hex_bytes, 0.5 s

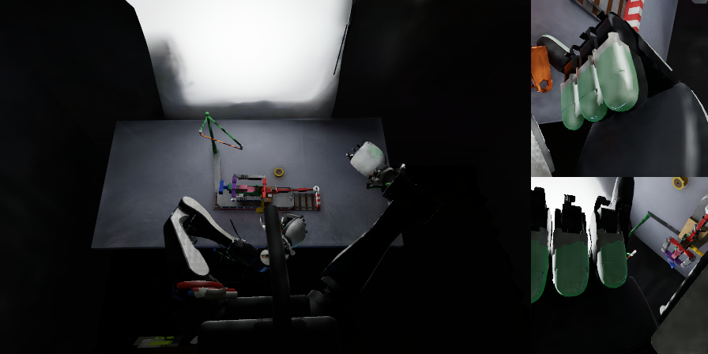R 363 959 534, -14 98 15, 58 20 -78, 85, tips 24 125 70, 31 14 81, 15 70 -3, 30 67 -19, 44 66 -31. L 90 1177 396, -29 77 57, 89 0 45, 16, tips 7 -95 84, 7 -52 87, 16 -80 19, 36 -79 13, 54 -79 7. Camera 1203, 2 89 46, 100 -2 0

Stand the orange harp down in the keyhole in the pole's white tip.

80080080080080080013980080080080080080080080080080080080080080080085282778C8077917AEFFF800800800800800800800800800800800800800800800
